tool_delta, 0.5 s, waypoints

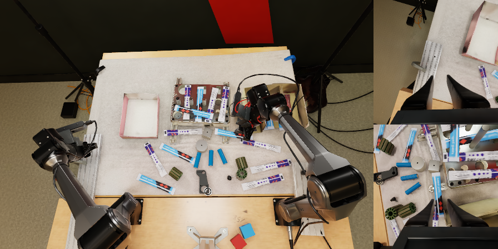R 132 854 334, -39 92 5, 23 4 97, 28. L -446 803 236, -9 95 30, 95 -1 31, 28. Camera 955, -8 92 38, 100 8 0

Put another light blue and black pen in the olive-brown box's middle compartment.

R508497508503502491501 L500500500500500500501
